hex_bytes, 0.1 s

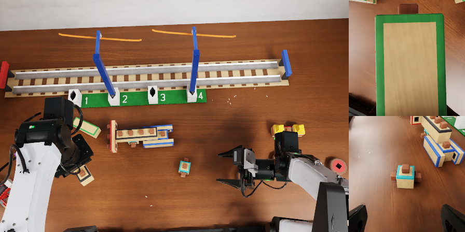R 133 823 171, -93 35 11, 12 1 99, 70. L -264 764 173, -9 100 0, 80 7 60, 32. Camera 899, 0 93 37, 100 0 0

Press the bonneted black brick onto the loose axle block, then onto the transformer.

8038037FD8008008003EB7FD85D7FF7DE8038DFFFF
